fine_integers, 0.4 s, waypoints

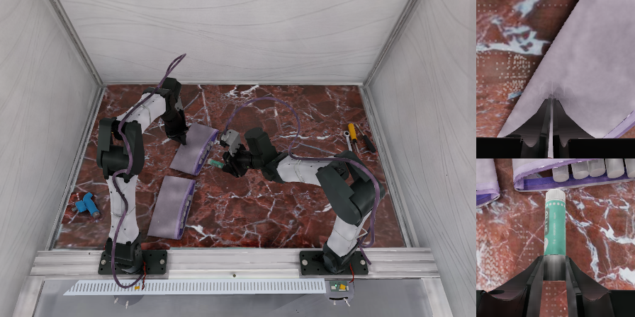R 307 29 66, 33 78 -53, 90 -43 -8, 18. L 432 190 35, 18 -15 -97, 18 -97 18, 0. Camera -174 -3 941, 50 -1 -86, 0 -100 1
30680,2858,6646,-20044,-11994,-10501,1818,43223,18971,3490,29502,2897,2405,0

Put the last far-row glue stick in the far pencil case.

29957,4007,6064,-18942,-13031,-11169,328,43096,19074,2993,29545,2977,2170,0
